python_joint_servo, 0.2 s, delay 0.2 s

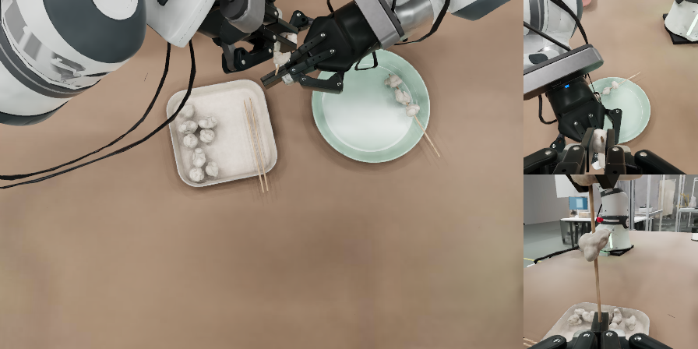R joints 34 31 -2 -129 90 102 -160, 278 -52 101, -47 86 -21, 88 48 0, 3. L joints -51 9 -13 -128 -79 162 102, 283 -59 229, -2 -70 -71, -100 5 -2, 15. Camera 1 -1 858, 19 -5 -98, 0 -100 5
right.servo_j([0.595, 0.545, -0.031, -2.245, 1.576, 1.782, -2.788])
right.gripper.move(0.003)
left.servo_j([-0.887, 0.150, -0.235, -2.233, -1.375, 2.835, 1.783])
left.gripper.move(0.015)

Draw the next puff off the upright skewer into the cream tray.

right.servo_j([0.597, 0.552, -0.031, -2.247, 1.578, 1.787, -2.791])
right.gripper.move(0.000)
left.servo_j([-0.879, -0.017, -0.192, -2.407, -1.372, 2.776, 1.778])
left.gripper.move(0.004)
